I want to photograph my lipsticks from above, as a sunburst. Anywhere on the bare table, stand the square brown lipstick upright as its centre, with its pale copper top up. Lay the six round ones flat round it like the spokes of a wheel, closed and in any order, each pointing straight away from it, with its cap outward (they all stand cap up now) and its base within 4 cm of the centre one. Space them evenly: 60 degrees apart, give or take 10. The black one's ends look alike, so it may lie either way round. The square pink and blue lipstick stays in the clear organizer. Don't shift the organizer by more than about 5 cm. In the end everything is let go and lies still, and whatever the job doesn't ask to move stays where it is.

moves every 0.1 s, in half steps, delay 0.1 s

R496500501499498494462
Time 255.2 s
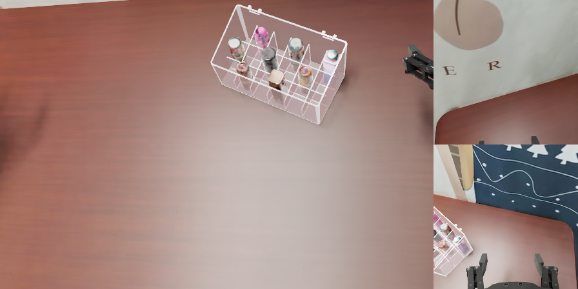C566 R538641330486558581598499517070e521634208 L376638344527557578594504465070e366632218

R492500503501494490462
R481502506501486478473
R475504507500482468492
R465504508499478462500
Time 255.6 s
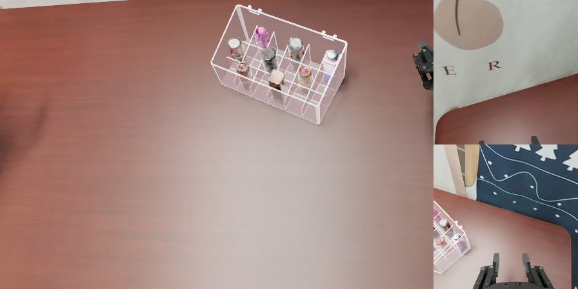C566 R535641331488559580596485525033e525633207 L376638344527557578594504465070e366632218

R461504509499476460500
R455504512495474458500
R453506512495472458500
R450502516493472459500
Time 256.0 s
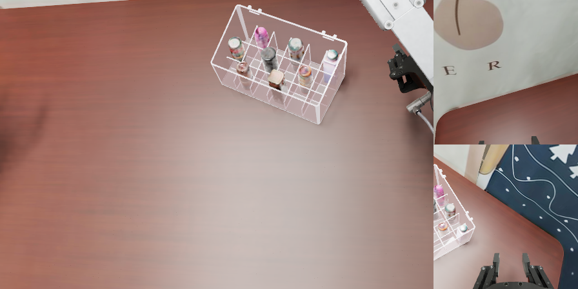C566 R528642333493564577582460541033e534629209 L376638344527557578594504465070e366632218

R447504515489472459500
R442502519487472461500
R440502522483472462500e543462583
R435504524478474467500
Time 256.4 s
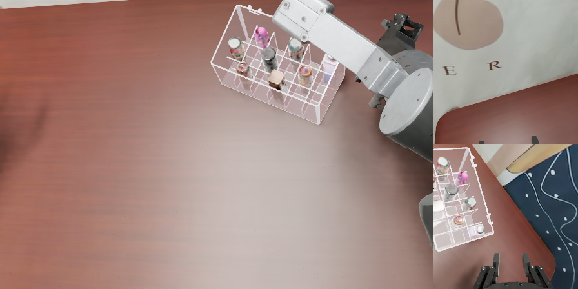C566 R517645336498573568558446560033e543621221 L376638344527557578594504465070e366632218

R429502527474478471500
R429500531467482476500
R428498533461486481500e502402659
R430494537460494489500e496370658
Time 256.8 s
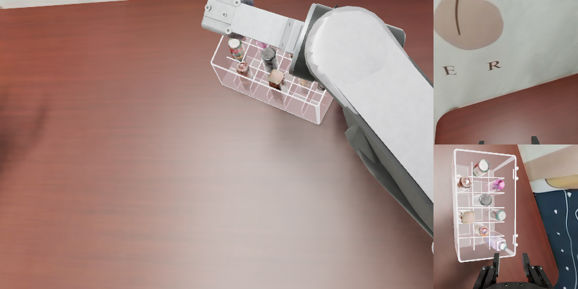C566 R503648338502587549543455578033e546611243 L376638344527557578594504465070e366632218

R440492538459500493500
R452490538461506497500
R452492534462510501500
R461494527468512504500
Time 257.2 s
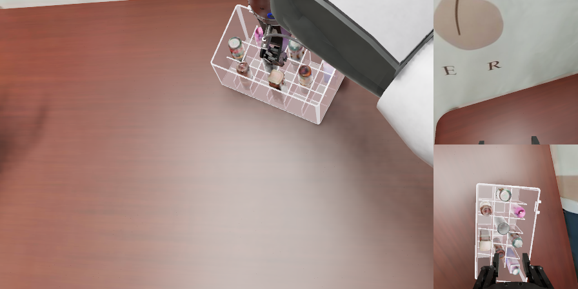C566 R490650342503598519543482588033e540589268 L376638344527557578594504465070e366632218

R471494524474510503500
R482498516482508502500
R490498513490506501500
R495498505
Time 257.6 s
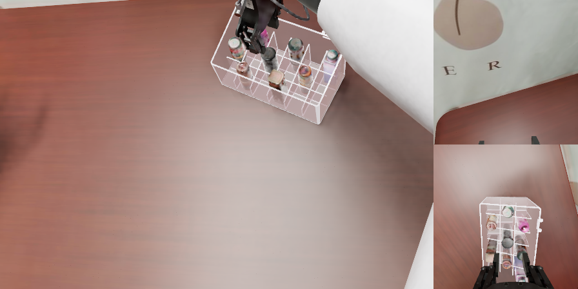C566 R484650345500600501550500587033e529579278 L376638344527557578594504465070e366632218

hold
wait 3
R500506498
R501514496
R501524494
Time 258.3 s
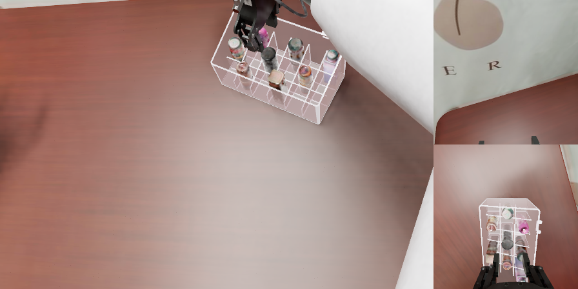C566 R484651345500600500550500587033e528578279 L376638344527557578594504465070e366632218

R503528492e506500497
R503532494e502496500
R510532499
R504534501
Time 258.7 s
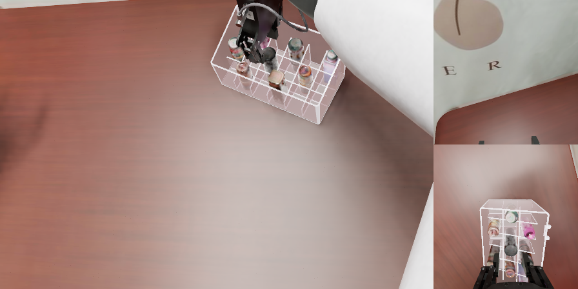C566 R484657344500600500550500587033e528579279 L376638344527557578594504465070e366632218

R500538498
R498532498
R500526498e494496503
R498516500e497488504
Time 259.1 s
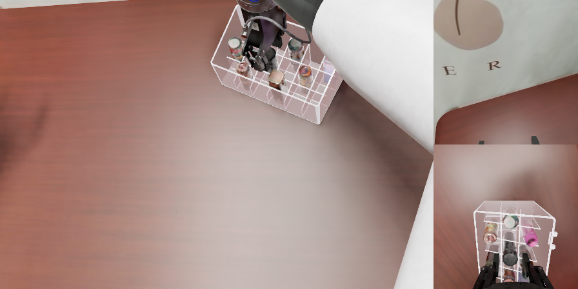C566 R483663344498600500550501587033e527582278 L376638344527557578594504465070e366632218

R506506503
R502502502500498498484
R500502500500498498484
R500500502500500500489
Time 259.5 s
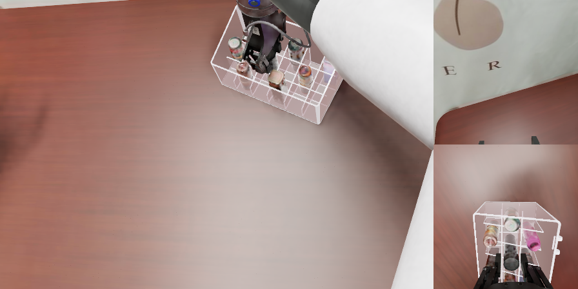C566 R484664344500600500549500587025e526580279 L376638344527557578594504465070e366632218

hold
R500494502e502482504
R500488500e502476504
R506476503502498498506
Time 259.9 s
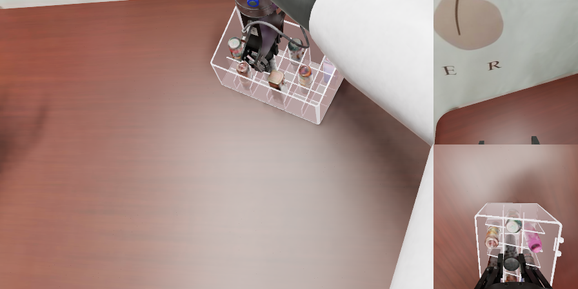C566 R484663344499600499550501587021e526578279 L376638344527557578594504465070e366632218

R504470503
R502462502
R502456502
R502448502
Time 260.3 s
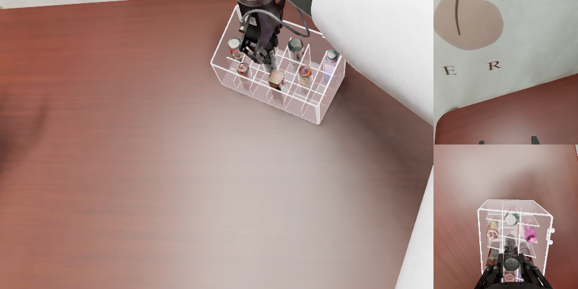C566 R484656344500600499549501587021e528573280 L376638344527557578594504465070e366632218

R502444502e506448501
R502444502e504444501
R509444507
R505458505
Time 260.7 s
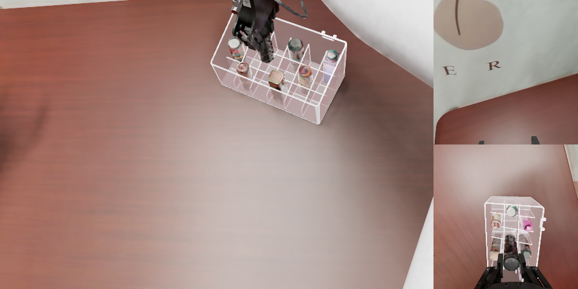C566 R484646344500600499549501587021e528565280 L376638344527557578594504465070e366632218

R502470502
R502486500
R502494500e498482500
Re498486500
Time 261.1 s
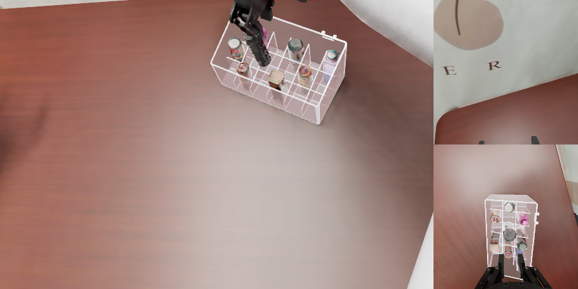C566 R484642344499600499549501587018e529562280 L376638344527557578594504465070e366632218

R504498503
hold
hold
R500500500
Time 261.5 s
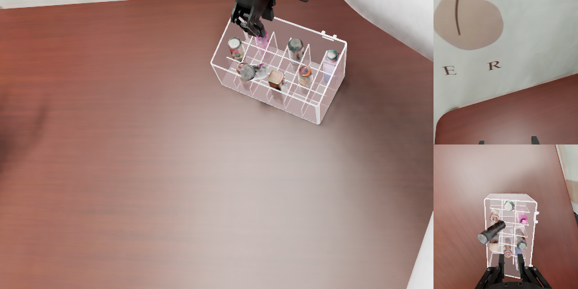C566 R484642344500600500549500587018e528560280 L376638344527557578594504465070e366632218

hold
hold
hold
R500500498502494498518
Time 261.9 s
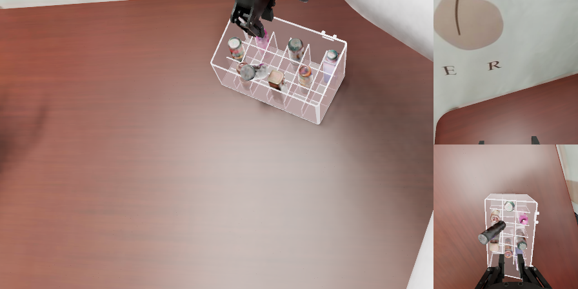C566 R484642344500600500549500587018e528560280 L376638344527557578594504465070e366632218

R498500496501486494518
R497502490505470489513
R492502487506456485500
R492506481506448481500e484456500
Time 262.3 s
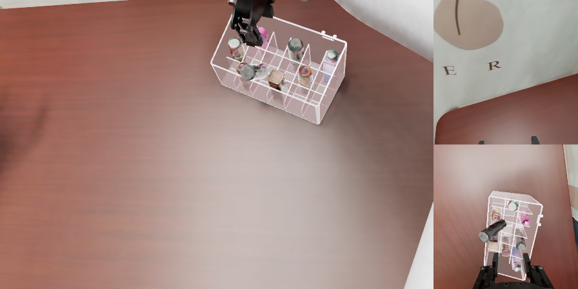C566 R484643343506600503531495595035e527557280 L376638344527557578594504465070e366632218

R492506481505446479500e480454501
R496506484507444479500
R492508485508442481500
R492510483505442479500
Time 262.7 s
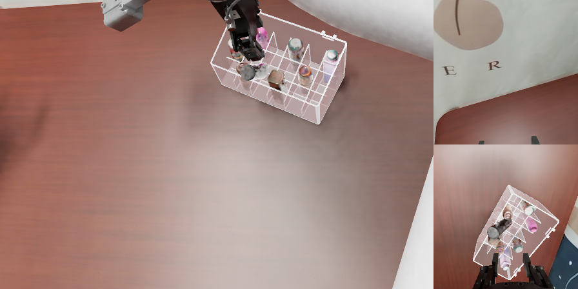C566 R482645340517598513490489599035e525550280 L376638344527557578594504465070e366632218

R490510481505442479500
R490510481507444479500
R492512481508444481500
R492512481506442481500
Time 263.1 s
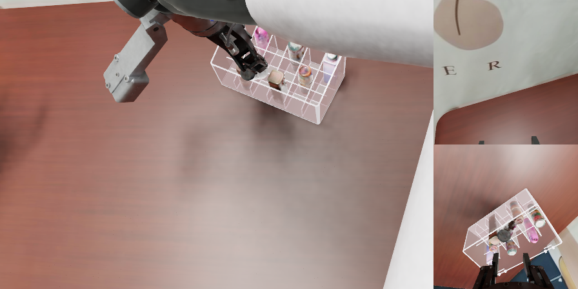C566 R480647337522594524454488588035e523546280 L376638344527557578594504465070e366632218

R492510481505444479500
R490508481505444479500
R489508479506444481500
R494506483504452483500e508496497
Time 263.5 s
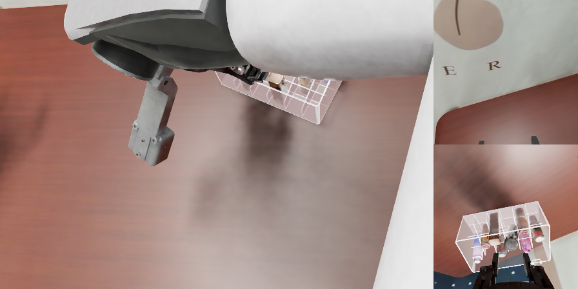C566 R478649334522589540419494558035e521542279 L376638344527557578594504465070e366632218

R494504483504460485500e512504498
R494504487501476492500
R497504488499484496500
R500500498502492498500
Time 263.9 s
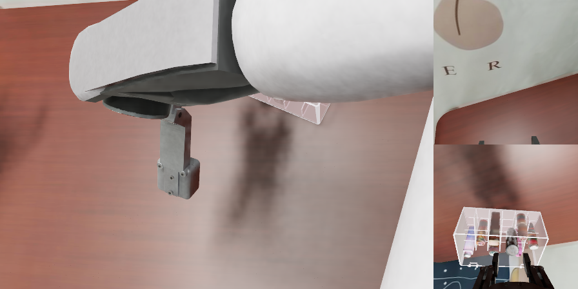C566 R477649331520587546408500540035e522542278 L376638344527557578594504465070e366632218

Re508508501
Re508510501
R498502496
hold
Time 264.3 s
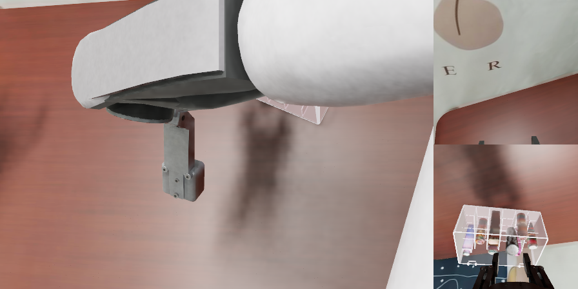C566 R477649331520586546408500539035e523542278 L376638344527557578594504465070e366632218

hold
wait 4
R501510510
R502518518
R504528520
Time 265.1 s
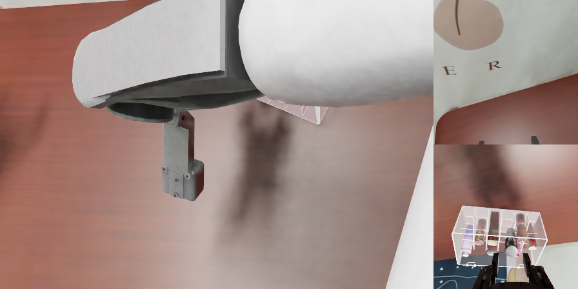C566 R477651333519586546408500539035e523544279 L376638344527557578594504465070e366632218

R506532515e507538509
R507528511e511540507
R505526507
R503516506498502500493
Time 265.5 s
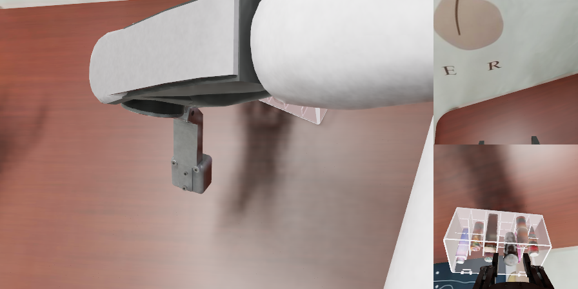C566 R478656335520586546408500539035e524549280 L376638344527557578594504465070e366632218

R501510504500500500493
R500504502500500500483
R500504502500500500487e508514499
R500502500500500500492e510514499
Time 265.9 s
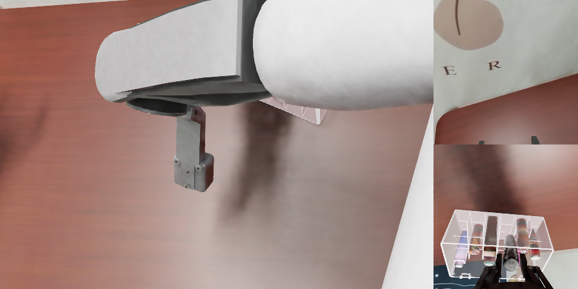C566 R478657336520586547408500539021e524551280 L376638344527557578594504465070e366632218

hold
R500496498
R499492496
R499478496500500500506
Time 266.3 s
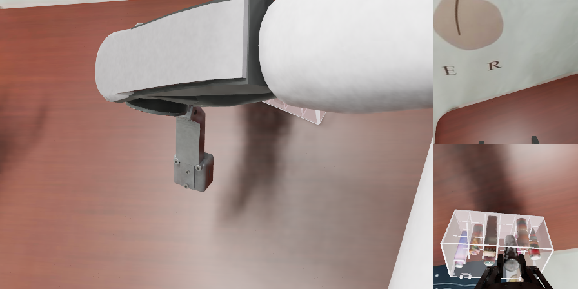C566 R478656336520587546408500539021e525551280 L376638344527557578594504465070e366632218

R498468496
R496456501
R498450500
R498446500
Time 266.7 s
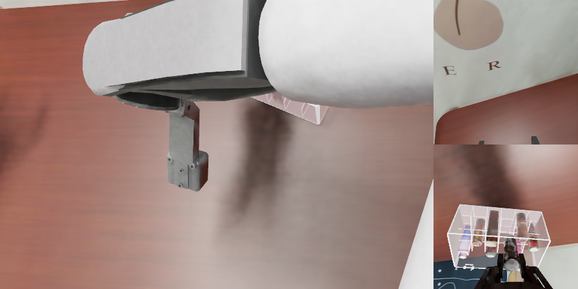C566 R478649335520587546408500539021e526548279 L376638344527557578594504465070e366632218

R498446500
R498458502
R499468504
R500482502e495478495
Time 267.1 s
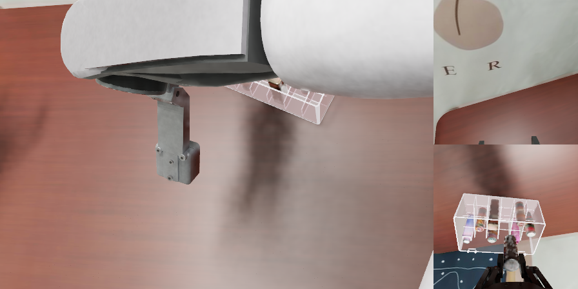C566 R477642334520587546408500539021e527543277 L376638344527557578594504465070e366632218

R500492502e494482497
R502496504
hold
hold
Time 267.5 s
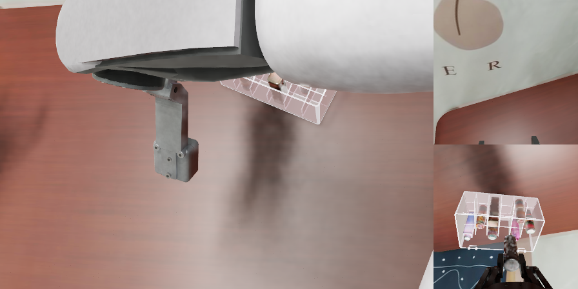C566 R478641334520587546408500539021e527541276 L376638344527557578594504465070e366632218

hold
R492500487500502500500
R487500473498506500500
R468508440496512502500
R455516417496518502500
R444530392492520503500e442502519
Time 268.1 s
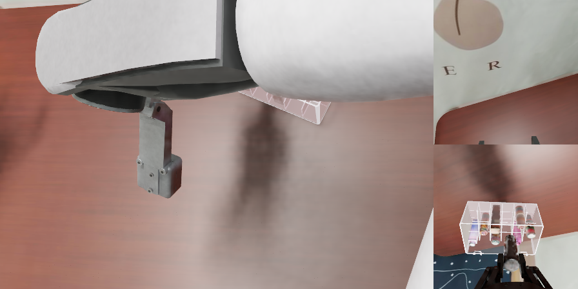C566 R473642324523587543413500548021e522542278 L376638344527557578594504465070e366632218

R439538385493524505500e430506521
R442542388494524503500
R441550386493522505500
R452564407493520505500
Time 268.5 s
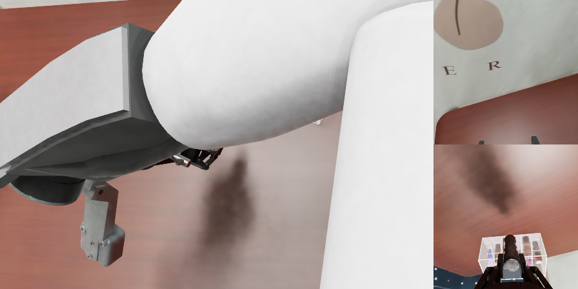C566 R462650302528590535424499565021e510546282 L376638344527557578594504465070e366632218

R463574428492518503500e448562517
R481566462494510501500e463548511
R494552485
R502532498
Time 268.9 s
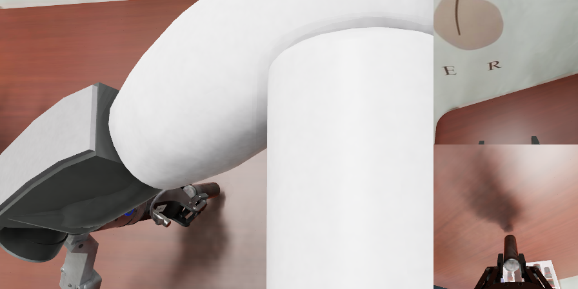C566 R458662294529591529429500570021e503555285 L376638344527557578594504465070e366632218

R500520498
R491514491495502505500
R484514482491502509500
R477520477488502516500
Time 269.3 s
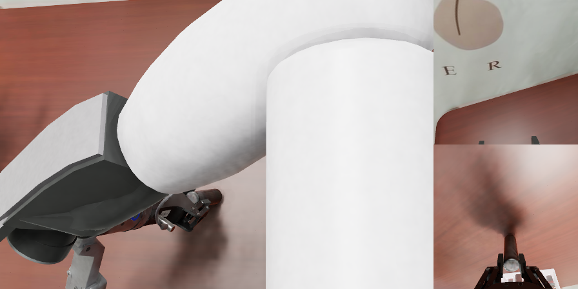C566 R456665292527593527429500571022e504560285 L376638344527557578594504465070e366632218

R472528473484500518500
R476536471480500519500
R479540474480502517500
R483540480482502516500
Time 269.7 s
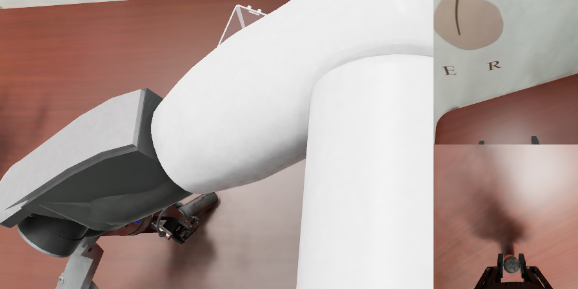C566 R451671287515598515429500570021e509566285 L376638344527557578594504465070e366632218

R486540484484502516500
R493528489487502512500
R497516492489502509500
R499506496495502505514
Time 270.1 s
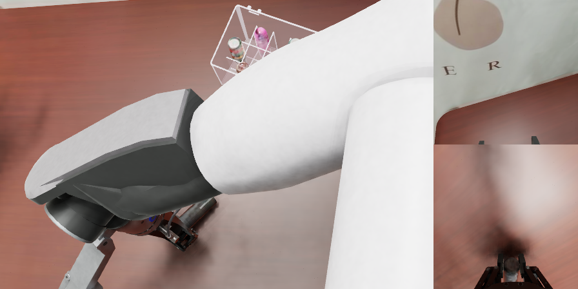C566 R449677285506600506429500570021e514571284 L376638344527557578594504465070e366632218

R500504498498502502513
R500502498498500500510
hold
hold
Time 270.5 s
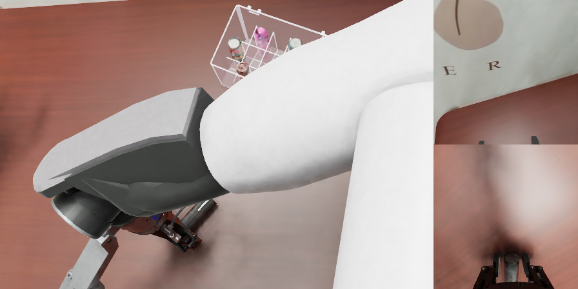C566 R449677284505600505429500570033e515572284 L376638344527557578594504465070e366632218

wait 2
R500486502
R500472500
R501442506502516502500
R505422509502530502500
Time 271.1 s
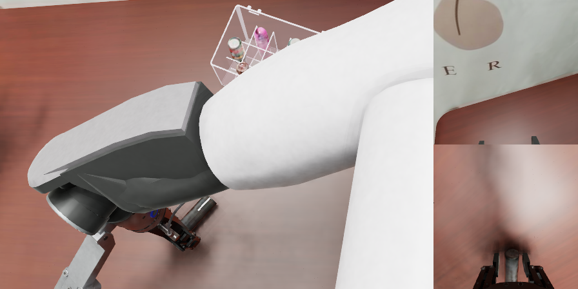C566 R449672284506600504432501574034e518569283 L376638344527557578594504465070e366632218

R524420533501538504500
R543428555501544504500
R562448575502550504500
R567466580502548504500
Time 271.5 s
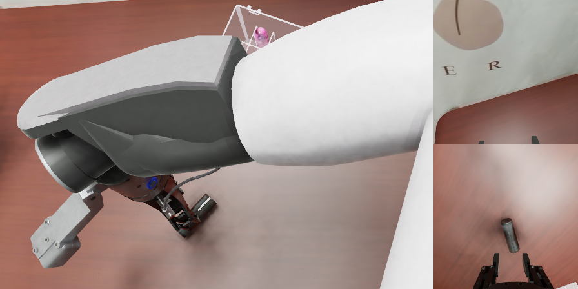C566 R457658293505600503457500591034e527565280 L376638344527557578594504465070e366632218

R573480583500550502500
R573486583500550502500
R573490585501550504500
R573492582501548504500
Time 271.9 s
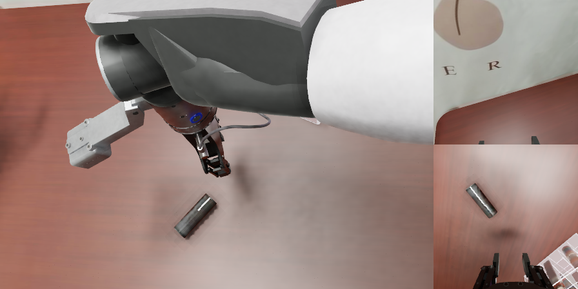C566 R469655307504600501486499599034e536564276 L376638344527557578594504465070e366632218

R575494581500550502500
R575496581500550502500
R573498580500548502500
R570498578501546504500
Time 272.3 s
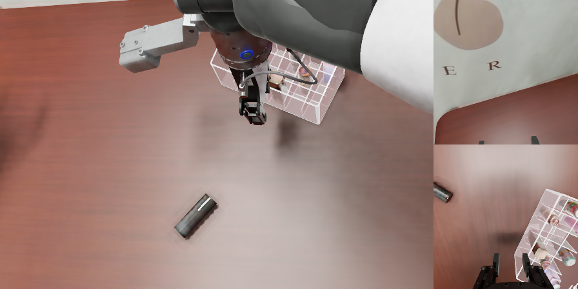C566 R485654325502600500525499597034e540566274 L376638344527557578594504465070e366632218

R559498565500540502500
R551500556500534502500e493496505
R531502536500520502500e491492505
R524500527502512498500
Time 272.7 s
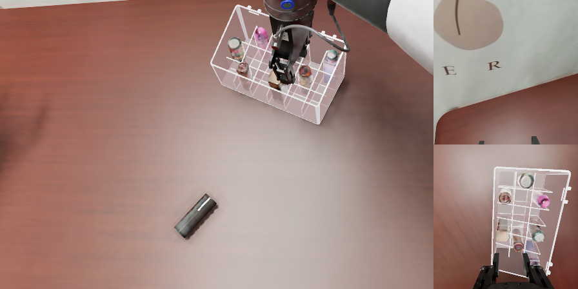C566 R496654336500600500547500588034e540567274 L376638344527557578594504465070e366632218

R507498511
R502500504
hold
hold
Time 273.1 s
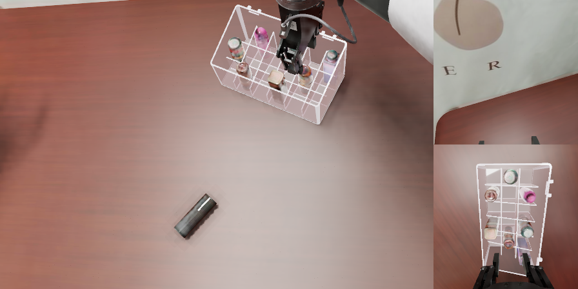C566 R497654337500600500549500587034e540567274 L376638344527557578594504465070e366632218

R500516498
R499532496
R497544494
R498546496
R498540498
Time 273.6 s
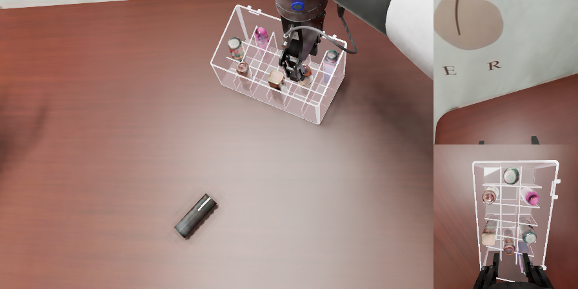C566 R497659337501600501549499587034e539570274 L376638344527557578594504465070e366632218

R498532498
R498518498500500500494
R496512499500500500494
R496506501500500502484e495490505
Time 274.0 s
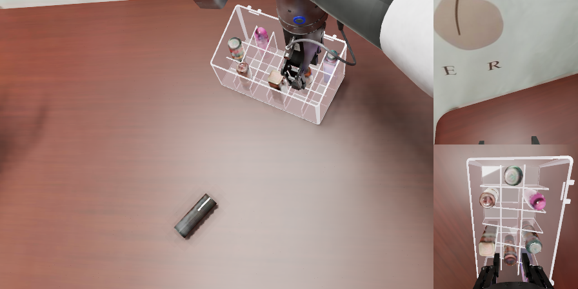C566 R497665337501600500549499587031e539573274 L376638344527557578594504465070e366632218

R498504500500500502487e495486505
R506498503502500498491
R502498502500500498495
R500492502
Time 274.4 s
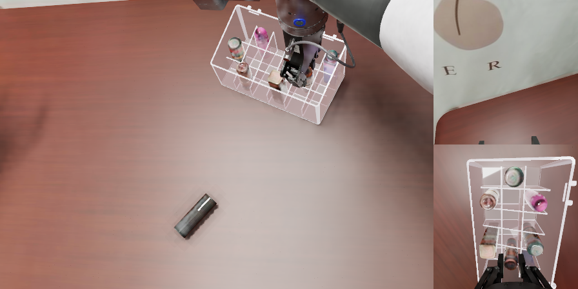C566 R496665337500600500550500587021e538571275 L376638344527557578594504465070e366632218

R500488502
R500478502500500500506
R500470500
R502460500
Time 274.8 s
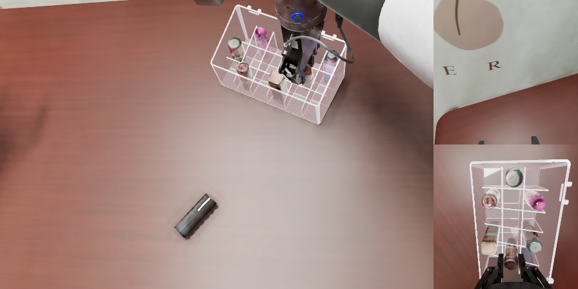C566 R496662337500600500550500587020e538568275 L376638344527557578594504465070e366632218

R502456500e504460499
R502450502e502454498
R505444505
R501444504
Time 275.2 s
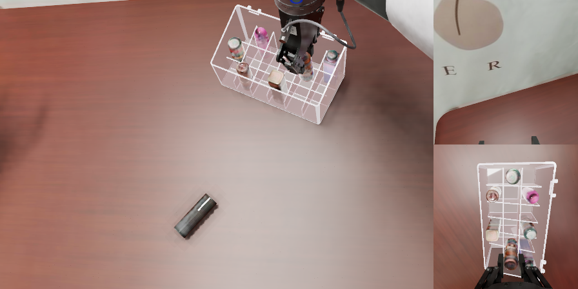C566 R496652337500600499549500587020e539562274 L376638344527557578594504465070e366632218

R502446502
R502458502
R502470502
R502486500
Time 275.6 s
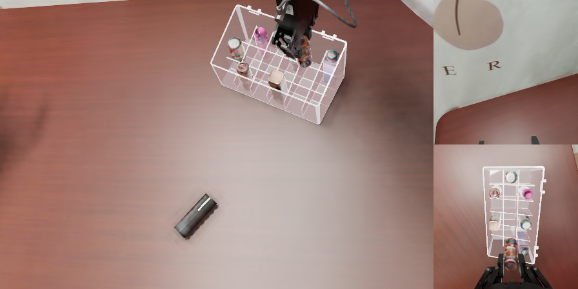C566 R496644337500600500549500587020e539557274 L376638344527557578594504465070e366632218

R502494500e498484498
Re498488500
R504498501
hold
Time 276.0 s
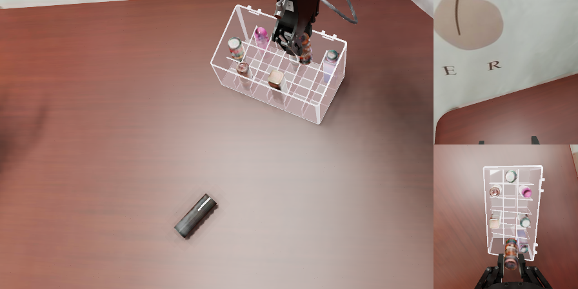C566 R496643337500600500550500587020e539555274 L376638344527557578594504465070e366632218

hold
hold
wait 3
R490500487502498504500
R482500472503496506500
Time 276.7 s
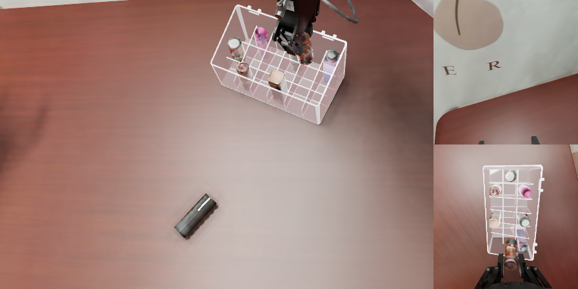C566 R496643336500600501549499587020e541556272 L376638344527557578594504465070e366632218

R463502434506490515500
R448502408509486521500
R437504383507484525500e575536436
R432506378507482527500e566538433
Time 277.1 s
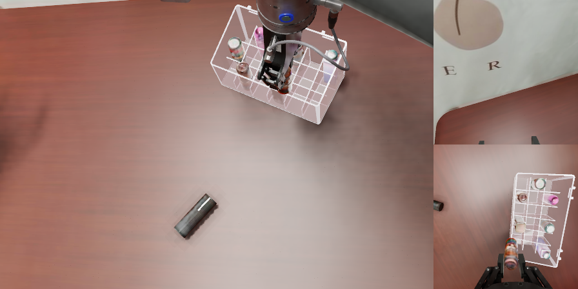C566 R486643320487599506542500591020e552561264 L376638344527557578594504465070e366632218

R434528379510482529500
R439546383510482529500
R461578416505484526500
R482598456505486522500
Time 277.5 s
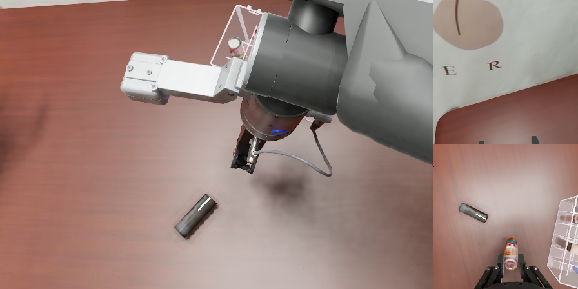C566 R475649302468594511530499595020e561568253 L376638344527557578594504465070e366632218

R501590480501494510500
R506568485
R501536496
R502522498
